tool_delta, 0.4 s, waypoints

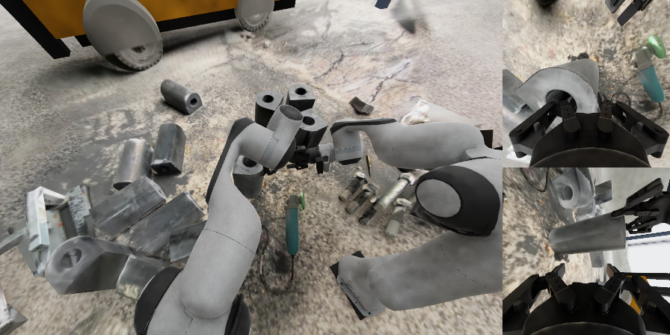R 170 710 446, -95 33 -1, -32 -93 18, 85. L 30 635 358, -23 97 2, 74 19 -65, 43. Camera 911, 0 87 50, 100 1 0

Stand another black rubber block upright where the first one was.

R500500500500500500500 L500499500500500500460
